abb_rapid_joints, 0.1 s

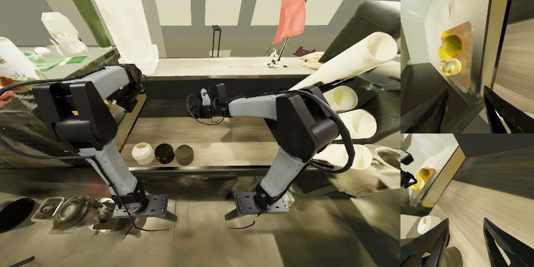R joints 26 101 66 -2 -28 18, 401 33 151, 43 73 -52, 53 -68 -51, 60. L joints 5 107 98 -63 -48 13, 395 409 209, 14 76 -63, 5 -64 -76, 60. Camera -82 7 553, 65 -1 -76, -2 -100 0
T_ROB_R: MoveAbsJ [26.0,100.8,66.2,-1.8,-28.1,17.7], vmax, fine, tool0;
T_ROB_R: g_MoveTo 60.0;
T_ROB_L: MoveAbsJ [4.7,107.1,97.7,-62.8,-48.4,13.4], vmax, fine, tool0;
T_ROB_L: g_MoveTo 59.6;

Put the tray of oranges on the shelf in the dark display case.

T_ROB_L: MoveAbsJ [4.6,108.3,97.1,-62.7,-41.8,13.4], vmax, fine, tool0;
T_ROB_L: g_MoveTo 59.7;
